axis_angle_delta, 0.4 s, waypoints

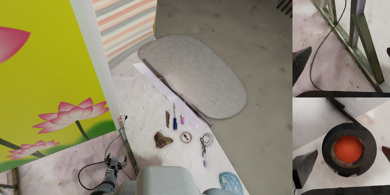R -82 -378 47, 26 0 -96, 0 -100 0, 92. L 290 219 224, 80 -10 -60, -14 -99 -2, 101. Camera 27 60 1549, 46 -1 -89, 1 -100 2

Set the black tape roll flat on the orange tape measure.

right position: 0.2 0.0 2.0; rotation: 0.14 -0.63 -0.76 0.1; gripper: 9.4
